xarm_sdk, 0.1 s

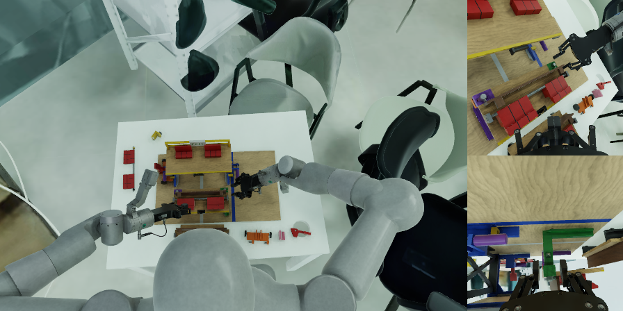R 404 -65 80, -1 70 -71, -100 -1 0, 28. L 327 109 172, 35 -70 -62, -45 -71 54, 0. Camera 18 -35 1278, 40 -2 -92, -7 -100 -1
right.set_servo_cartesian([404.1, -64.9, 79.6, 179.6, 44.6, -89.9])
right.set_gripper_position(331)
left.set_servo_cartesian([327.5, 109.4, 172.5, 138.9, -34.4, -6.4])
left.set_gripper_position(0)

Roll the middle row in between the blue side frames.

right.set_servo_cartesian([403.8, -64.6, 79.8, 179.6, 44.6, -89.8])
right.set_gripper_position(337)
left.set_servo_cartesian([313.3, 96.8, 154.9, 135.5, -30.3, 2.9])
